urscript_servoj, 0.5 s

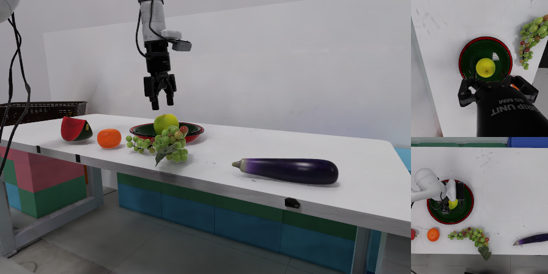R joints 62 64 128 -86 -42 -75 -27, 503 150 106, 8 -1 -100, -86 -50 -7, 83. Camera 99 -639 203, 57 79 -22, 81 -59 0
servoj([1.0813, 1.1192, 2.2353, -1.5032, -0.7360, -1.3139, -0.4729])
rq_move(4)

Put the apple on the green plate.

servoj([1.2197, 1.1236, 2.2656, -1.4544, -0.6645, -1.4774, -0.4923])
rq_move(0)
